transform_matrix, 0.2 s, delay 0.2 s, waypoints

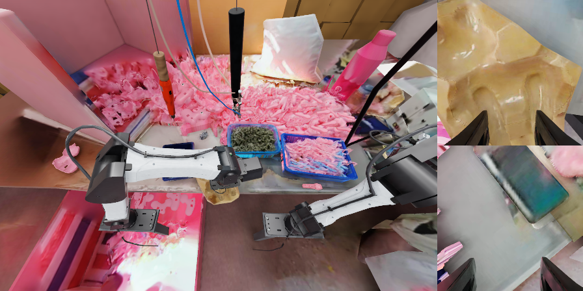R 204 -707 119, 35 -25 -90, -61 -79 -1, 53. L 142 -47 88, 29 6 -96, 17 -99 -1, 40. Camera -85 -48 663, 56 3 -82, 3 -100 -2
right matrix: 0.712 -0.611 0.346 0.204 -0.556 -0.791 -0.254 -0.707 0.429 -0.012 -0.903 0.119; gripper: 0.053
left matrix: 0.944 0.165 0.287 0.142 0.154 -0.986 0.061 -0.047 0.293 -0.013 -0.956 0.088; gripper: 0.040

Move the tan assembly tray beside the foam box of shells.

right matrix: 0.857 -0.293 0.423 0.221 -0.244 -0.955 -0.167 -0.761 0.453 0.040 -0.890 0.109; gripper: 0.079
left matrix: 0.912 0.326 0.247 0.107 0.312 -0.945 0.096 -0.058 0.265 -0.010 -0.964 0.113; gripper: 0.050
